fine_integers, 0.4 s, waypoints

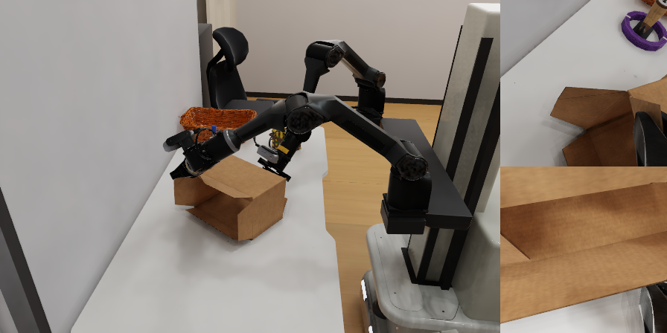R 360 36 32, 51 45 -74, 67 -74 1, 0. L 546 179 176, 29 -77 -57, -82 -51 27, 3. Camera 276 1183 758, 9 -87 -49, -99 -11 0
35967,3620,3182,-25268,-9888,-9933,0,54624,17916,17577,21107,-9896,8703,264

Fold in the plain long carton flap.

38010,7635,4564,-23511,-9154,-12305,0,54531,17723,17565,21069,-9939,8667,0
